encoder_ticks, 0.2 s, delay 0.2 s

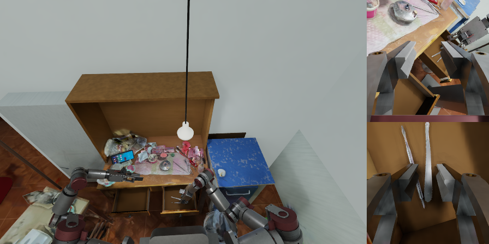R joints 140 -102 -104 -65 17 100 -30, 337 -25 -66, 8 28 -96, 94 -34 -2, 26. L joints 52 54 -78 -105 -80 82 -11, 408 245 160, 18 -76 -62, -70 -55 46, 35. Camera -90 -4 1200, 68 -4 -73, -5 -100 1
3637,890,866,1303,2246,3182,1704,26,2635,2659,1163,852,1135,2981,1924,35

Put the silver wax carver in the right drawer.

3651,887,870,1283,2246,3214,1711,27,2635,2659,1163,852,1135,2981,1924,36
